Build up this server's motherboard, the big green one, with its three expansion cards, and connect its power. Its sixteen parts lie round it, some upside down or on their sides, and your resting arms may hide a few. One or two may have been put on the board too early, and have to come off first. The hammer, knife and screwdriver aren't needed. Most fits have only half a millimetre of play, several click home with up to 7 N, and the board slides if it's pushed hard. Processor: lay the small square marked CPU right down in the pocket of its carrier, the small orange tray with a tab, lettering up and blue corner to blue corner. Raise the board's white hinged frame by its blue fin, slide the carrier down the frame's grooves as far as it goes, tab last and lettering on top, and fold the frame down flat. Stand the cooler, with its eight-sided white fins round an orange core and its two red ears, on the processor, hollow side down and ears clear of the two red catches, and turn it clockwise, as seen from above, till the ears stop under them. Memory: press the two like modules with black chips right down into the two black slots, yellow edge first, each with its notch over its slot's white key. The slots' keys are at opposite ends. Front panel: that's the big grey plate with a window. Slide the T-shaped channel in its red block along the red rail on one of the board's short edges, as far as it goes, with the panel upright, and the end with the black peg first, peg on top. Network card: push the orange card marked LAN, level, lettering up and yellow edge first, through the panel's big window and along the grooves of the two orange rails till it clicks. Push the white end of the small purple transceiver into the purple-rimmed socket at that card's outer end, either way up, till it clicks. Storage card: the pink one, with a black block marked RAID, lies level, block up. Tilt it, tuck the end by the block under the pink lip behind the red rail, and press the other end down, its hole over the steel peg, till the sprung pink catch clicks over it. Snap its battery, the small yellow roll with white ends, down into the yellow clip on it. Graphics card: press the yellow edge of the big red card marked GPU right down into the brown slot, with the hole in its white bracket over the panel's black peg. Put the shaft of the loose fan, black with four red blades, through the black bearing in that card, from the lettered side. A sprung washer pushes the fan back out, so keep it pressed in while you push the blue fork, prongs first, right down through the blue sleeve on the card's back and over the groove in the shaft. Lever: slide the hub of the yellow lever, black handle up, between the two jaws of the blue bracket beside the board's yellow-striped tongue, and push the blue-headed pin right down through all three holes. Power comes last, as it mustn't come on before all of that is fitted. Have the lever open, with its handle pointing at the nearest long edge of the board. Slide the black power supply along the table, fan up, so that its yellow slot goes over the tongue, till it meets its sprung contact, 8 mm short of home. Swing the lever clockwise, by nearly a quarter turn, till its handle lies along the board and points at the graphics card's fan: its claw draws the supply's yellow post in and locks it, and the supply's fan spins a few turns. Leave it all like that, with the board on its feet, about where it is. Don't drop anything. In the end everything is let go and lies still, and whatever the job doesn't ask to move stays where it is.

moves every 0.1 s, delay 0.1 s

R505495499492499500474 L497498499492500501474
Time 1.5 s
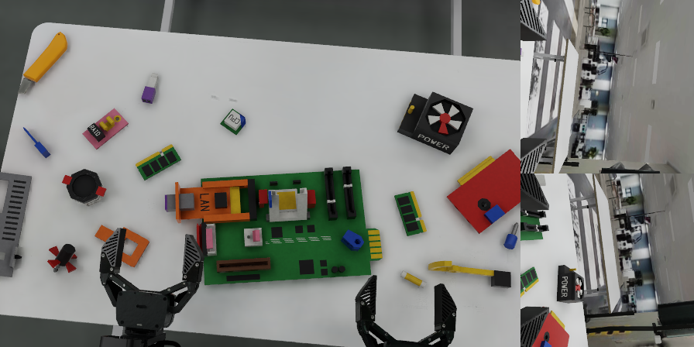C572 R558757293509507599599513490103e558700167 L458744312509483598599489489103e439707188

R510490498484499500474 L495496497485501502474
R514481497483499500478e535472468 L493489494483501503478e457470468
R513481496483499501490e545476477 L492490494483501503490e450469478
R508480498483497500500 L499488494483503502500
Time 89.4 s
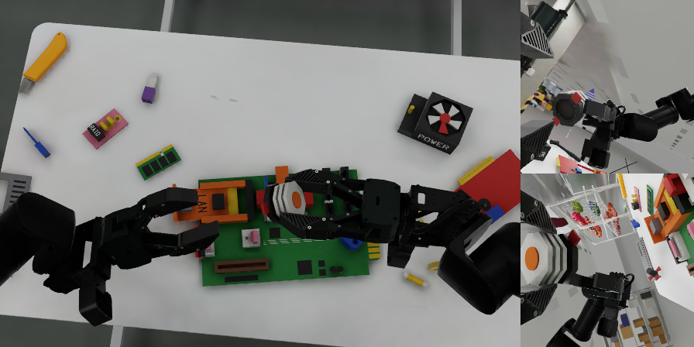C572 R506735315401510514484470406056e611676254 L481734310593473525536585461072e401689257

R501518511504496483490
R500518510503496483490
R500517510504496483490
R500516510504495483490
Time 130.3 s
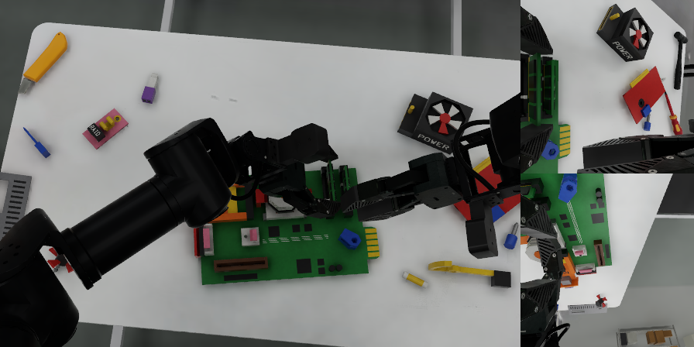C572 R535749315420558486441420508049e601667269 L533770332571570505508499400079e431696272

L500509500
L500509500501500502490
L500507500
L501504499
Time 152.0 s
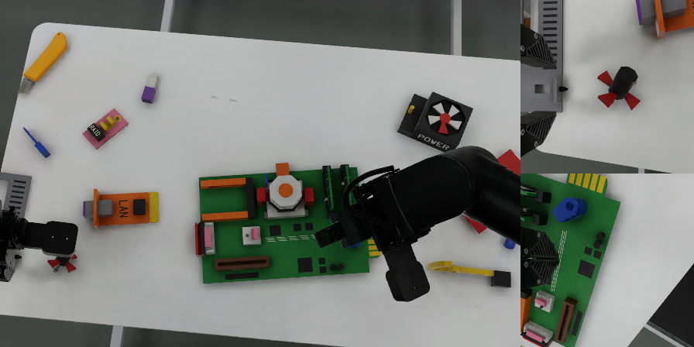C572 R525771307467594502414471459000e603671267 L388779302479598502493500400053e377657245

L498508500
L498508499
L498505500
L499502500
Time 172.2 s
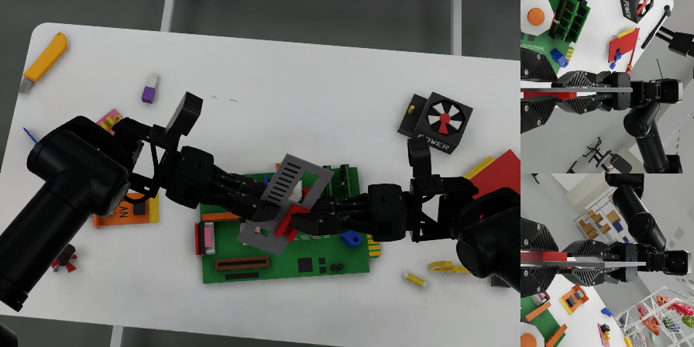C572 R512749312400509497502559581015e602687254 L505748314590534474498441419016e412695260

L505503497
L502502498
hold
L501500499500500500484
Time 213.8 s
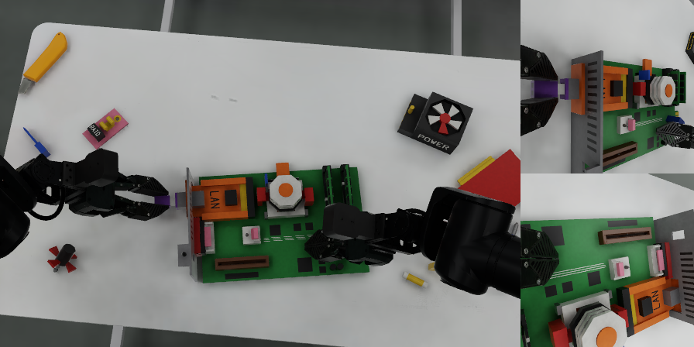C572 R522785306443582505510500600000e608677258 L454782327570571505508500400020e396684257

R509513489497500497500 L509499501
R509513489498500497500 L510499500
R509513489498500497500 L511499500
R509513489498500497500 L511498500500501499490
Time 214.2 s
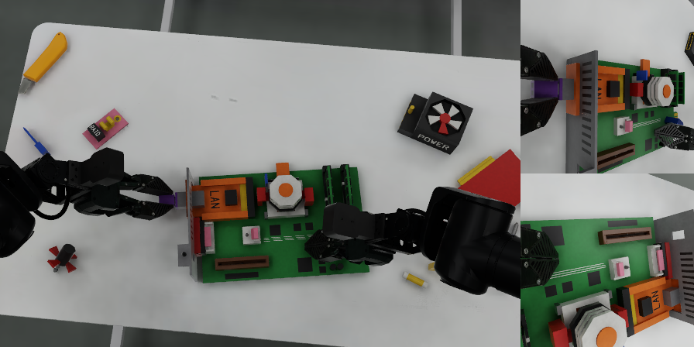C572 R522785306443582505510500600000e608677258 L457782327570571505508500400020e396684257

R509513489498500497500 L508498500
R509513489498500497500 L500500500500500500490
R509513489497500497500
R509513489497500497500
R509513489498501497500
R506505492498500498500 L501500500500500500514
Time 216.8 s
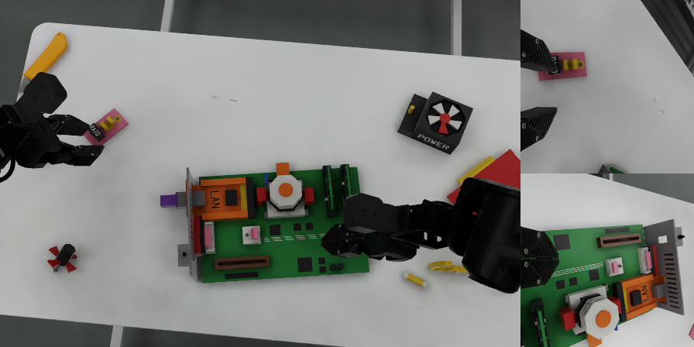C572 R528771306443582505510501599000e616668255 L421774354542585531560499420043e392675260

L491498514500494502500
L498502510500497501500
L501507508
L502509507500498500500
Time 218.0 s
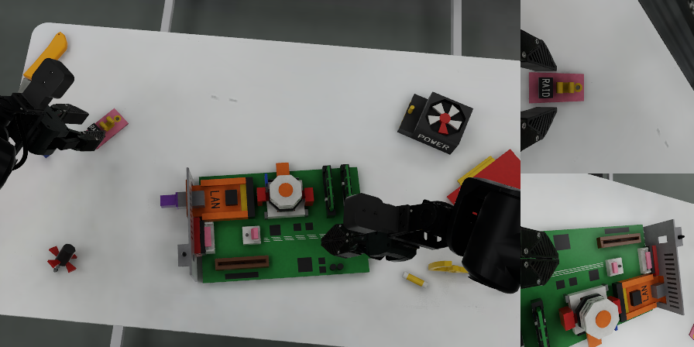C572 R528771306443582505510501599000e616668255 L419780362537587534568500427043e400679267

hold
hold
L505511505
L510523509
L510521506
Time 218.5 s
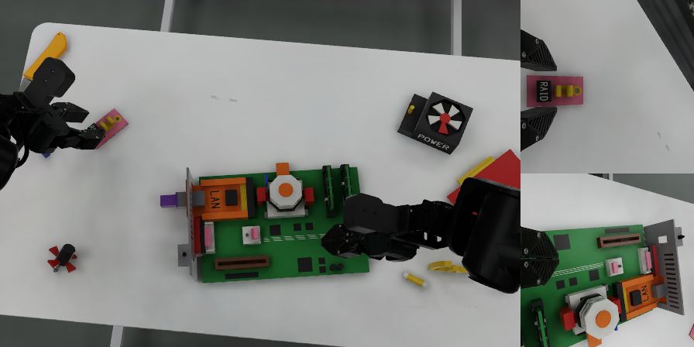C572 R528771306443582505510501599000e616668255 L420782364537587534568501426043e403680269

L503513504
L498505503
hold
L499500500500500500472
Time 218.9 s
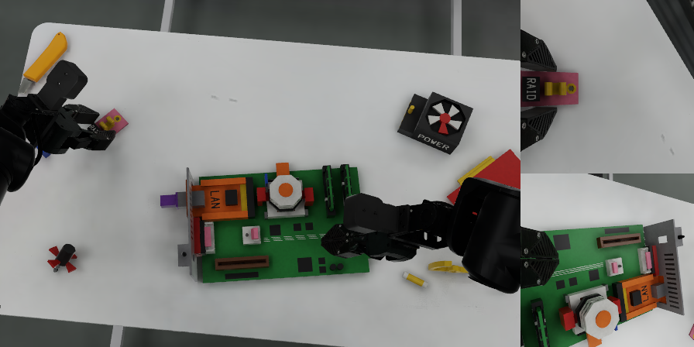C572 R528771306443582505510501599000e616668255 L422787365537587534568500427043e410683272

L499499500500500500472
L500500500499500500479
L500500500500500500489
L500500501500499500489
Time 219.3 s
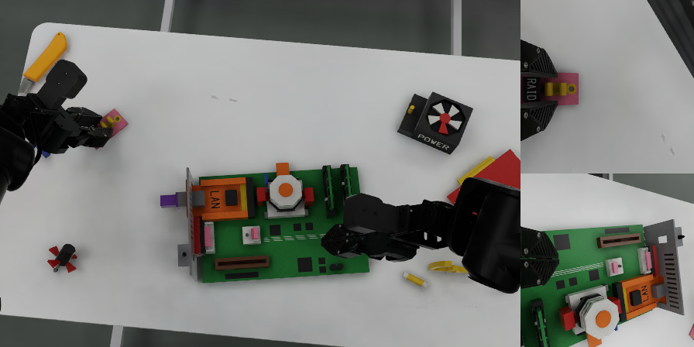C572 R528771306443582505510501599000e616668255 L422787365536587534568500427027e410683273

L501500499500500500489
L500488500
L500477500
L500465502
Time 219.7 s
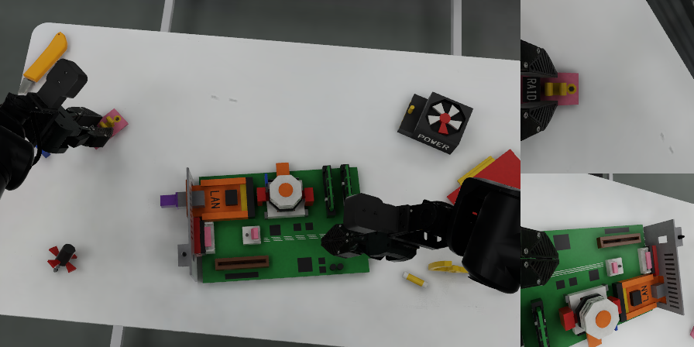C572 R528771306443582505510501599000e616668255 L422785365536587533568500427027e408682271

L502461501
L502474502
L502489503
L502499501
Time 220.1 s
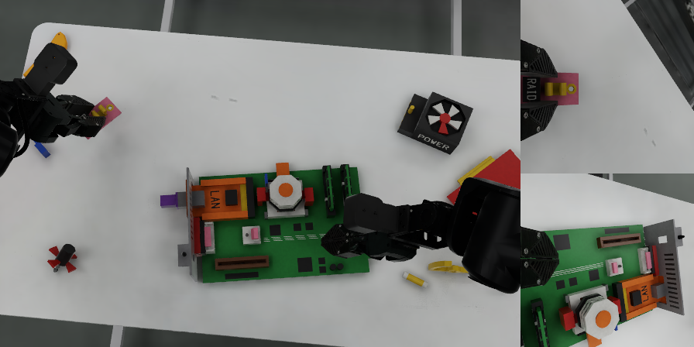C572 R528771306443582505510501599000e616668255 L422773365536587534568500427027e399677268

hold
hold
L512496491
L523493482500502499490
L529492476500504499490
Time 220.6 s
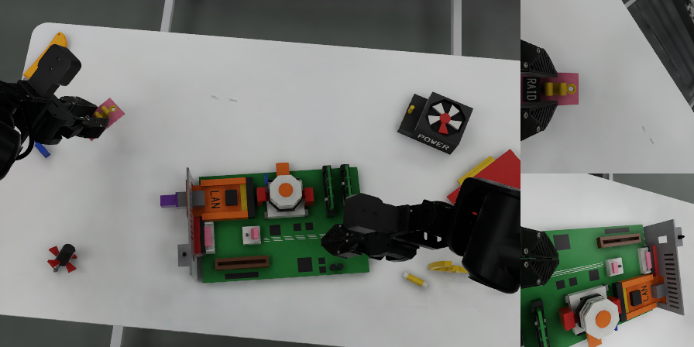C572 R528771306443582505510501599000e616668255 L425772363536587534568500427027e398676267

L527491476500505499490
L528488477501506498490
L526486478501506498490
L525485477500506499490
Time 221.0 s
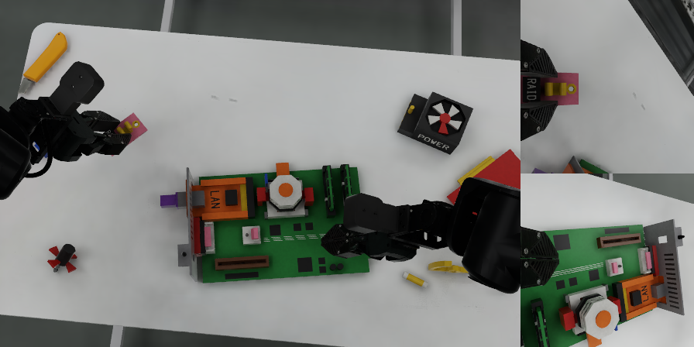C572 R528771306443582505510501599000e616668255 L436768354540586532563499422027e392674261

L526484478501507498490
L526483479501508498490
L525484478501508498490
L526484479501508498490
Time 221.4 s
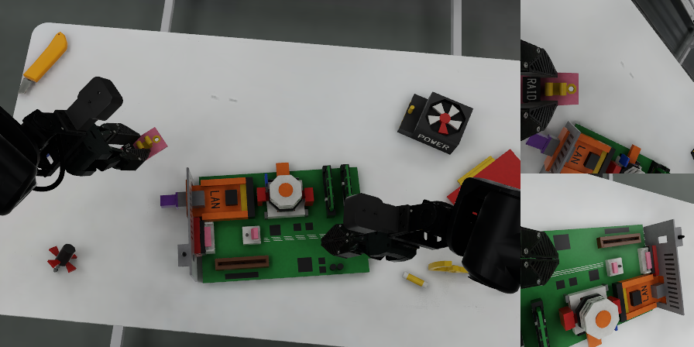C572 R528771306443582505510501599000e616668255 L447762345545584528555498416027e388671257

L525485478501509498490
L525485478501509497490
L525486477501510497490
L526487476501510498490
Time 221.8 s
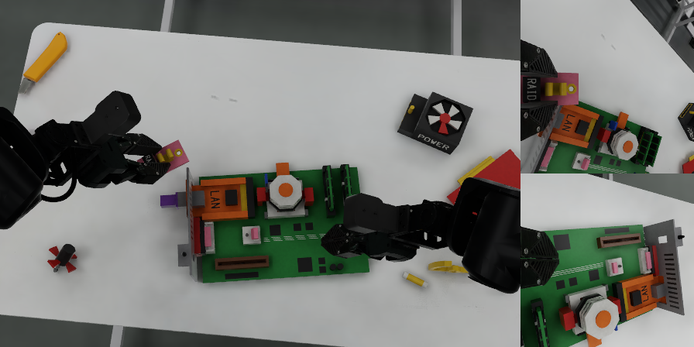C572 R528771306443582505510501599000e616668255 L457755337552582524544498410027e385668255

L527489477501510498490
L527490476501511497490
L526491476501511497490
L526498476501511497490
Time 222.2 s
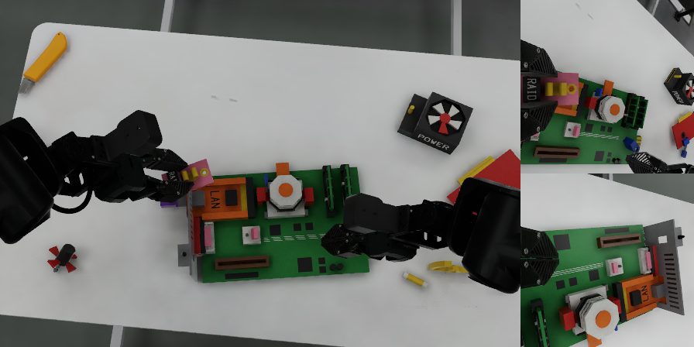C572 R528771306443582505510501599000e616668255 L468750328558580517530498405027e385668254

L528504475501511497490e503511497
L528507475501511497490e505513498
L525514478501509497490
L520524482501507498490
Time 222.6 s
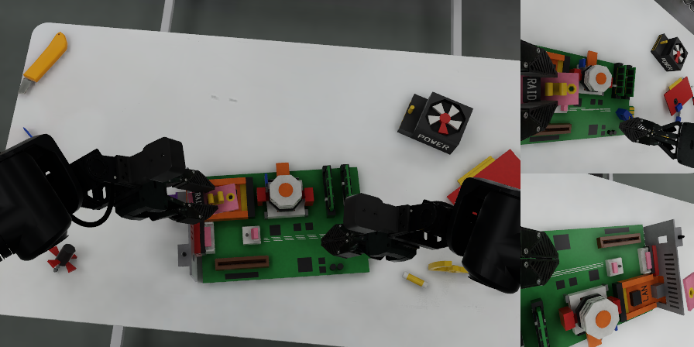C572 R528771306443582505510501599000e616668255 L479752319563577510516500401027e386671254

L517531482499506499490
L511532487499504499490
L506530492
L502528494
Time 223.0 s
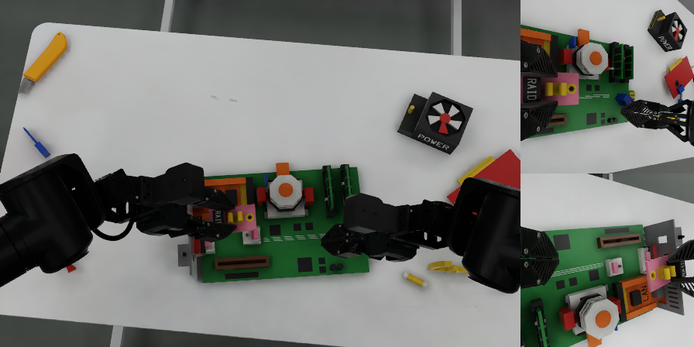C572 R528771306443582505510501599000e616668255 L486762313566575505508500400027e389677254

L503522495
L501513497
L500511498
L499512499
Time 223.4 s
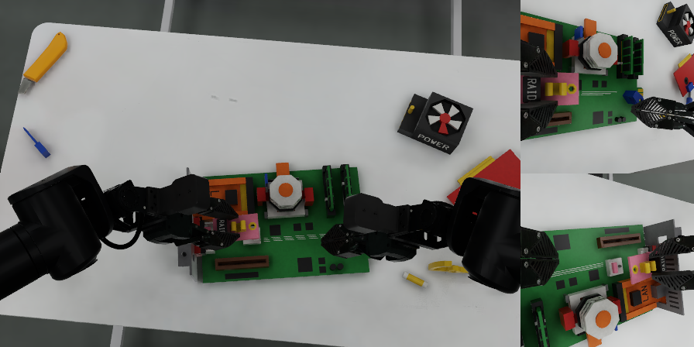C572 R528771306443582505510501599000e616668255 L487769312565575505508499400027e392680254

L499513498
L498511498
L499509499
L499509499
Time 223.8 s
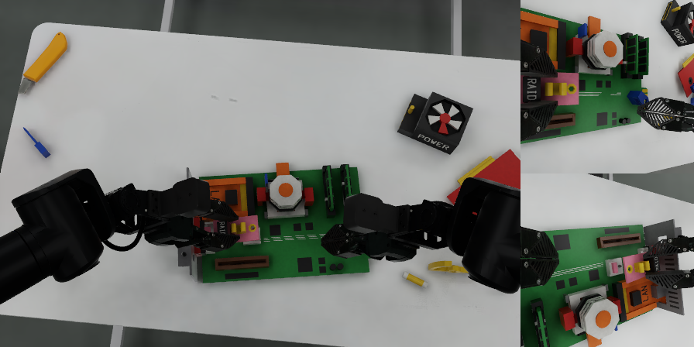C572 R528771306443582505510501599000e616668255 L487773312565575505508499400027e393682254

L499509499
L499508499500501500490
L499505498
L499503498
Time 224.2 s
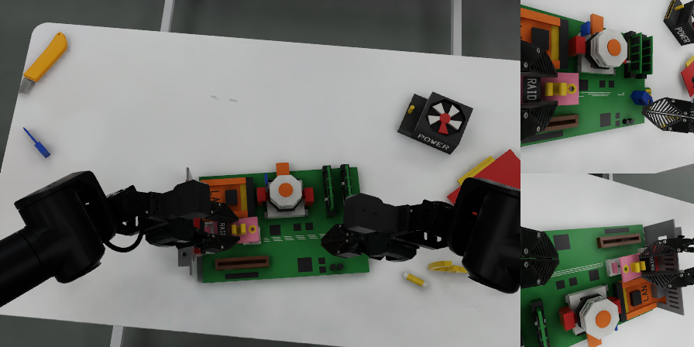C572 R528771306443582505510501599000e616668255 L486775312566575505508500400027e394683254

L499502499
L499502499
L499502499
L499502499
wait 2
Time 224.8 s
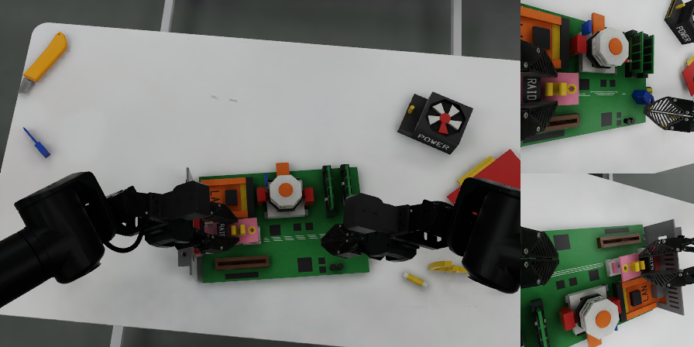C572 R528771306443582505510501599000e616668255 L486776312566575505508500400027e394683254

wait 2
L500502500
L500505500500500501490
L499506499
L498506500
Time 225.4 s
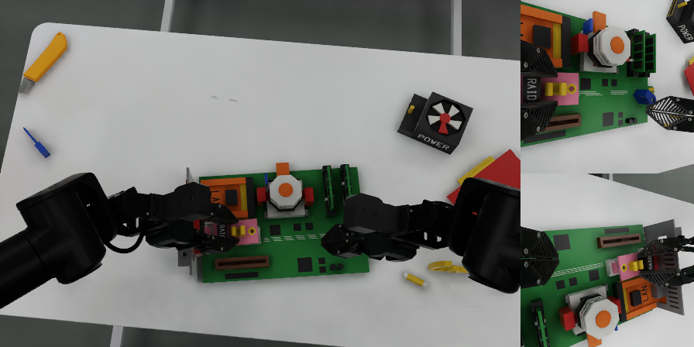C572 R528771306443582505510501599000e616668255 L486777311565576504507500400027e394684254

L497506501
L497505500
L498504499
L498504500
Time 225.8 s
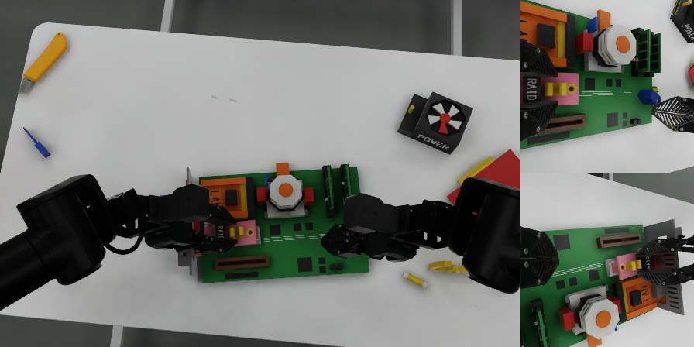C572 R528771306443582505510501599000e616668255 L485779311565576505507500400027e395684254

L499504500
L499504500
L499503500
L500500500
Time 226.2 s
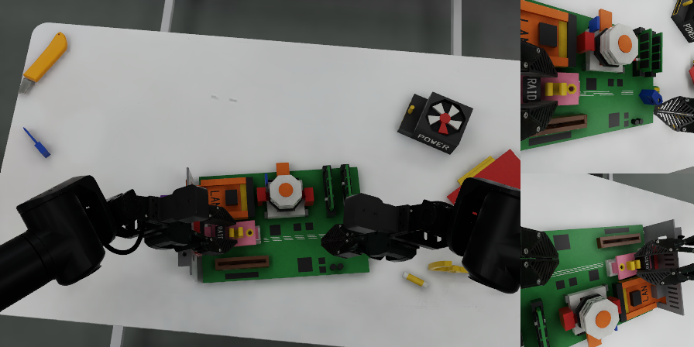C572 R528771306443582505510501599000e616668255 L485780311565576504507500400027e395685254

hold
hold
hold
hold
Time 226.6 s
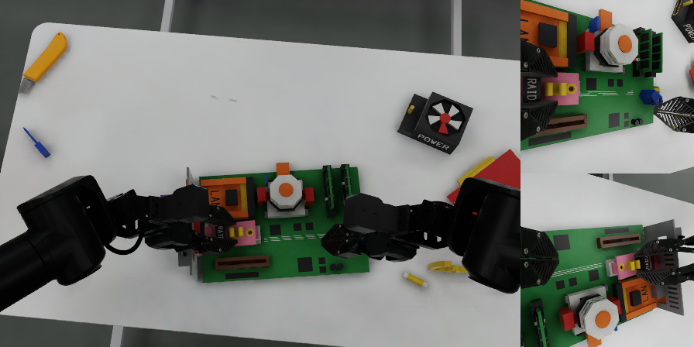C572 R528771306443582505510501599000e616668255 L485780311565576505507500400027e395685254

L498500500
L496500500
L495500499
L494500499
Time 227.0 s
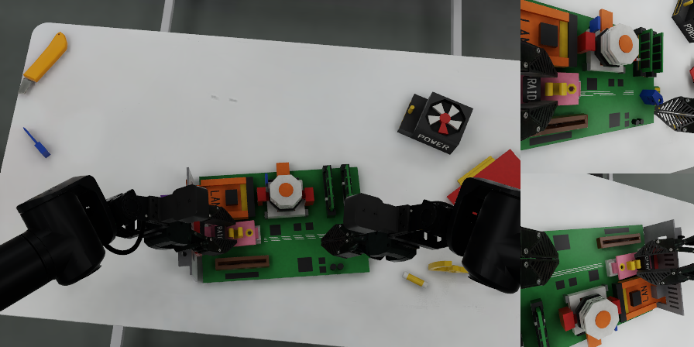C572 R528771306443582505510501599000e616668255 L485780311565576505507500400027e395685254

L497501500499500503490
L499502500499500505490
L501502500500501507490
L501502500500501507490
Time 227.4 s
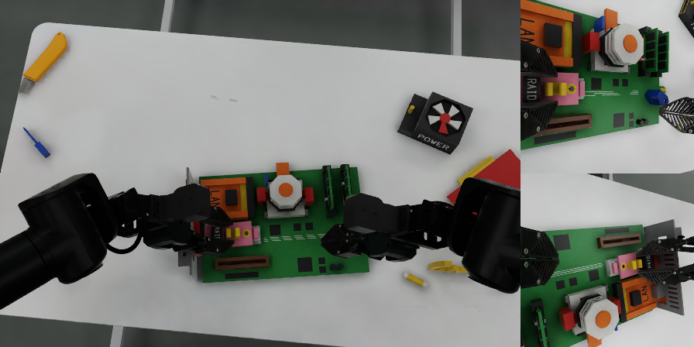C572 R528771306443582505510501599000e616668255 L484780311561579504507499400027e395684255

L501502500500500507490
L501502500500500507490
L500503500500500505490
L500503499499500504490
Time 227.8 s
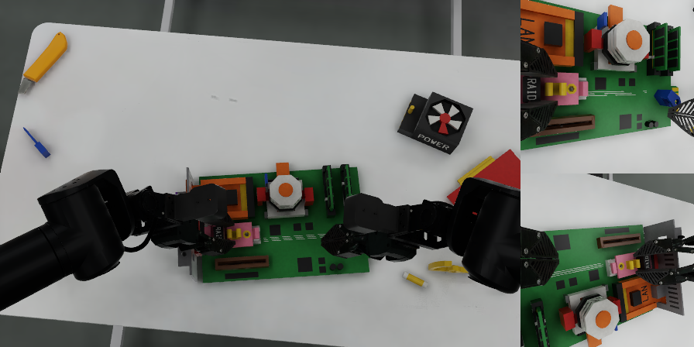C572 R528771306443582505510501599000e616668255 L484781311553585503507500400027e397685257

L500504499499500504490
L499505499500500504490
L499506498500500504490
L498506497499500504490
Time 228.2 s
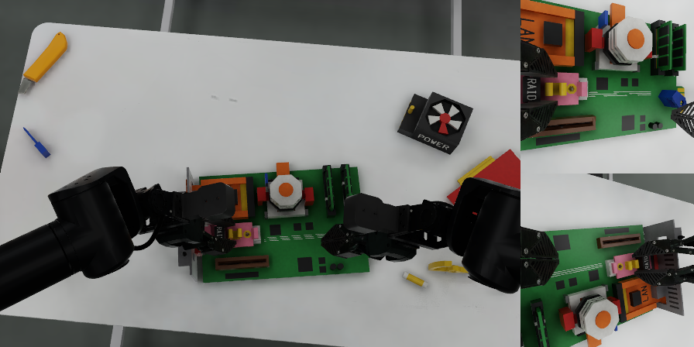C572 R528771306443582505510501599000e616668255 L484782311549587503507499400027e398685259

L498506497
L497506496
L497506496
L497506496
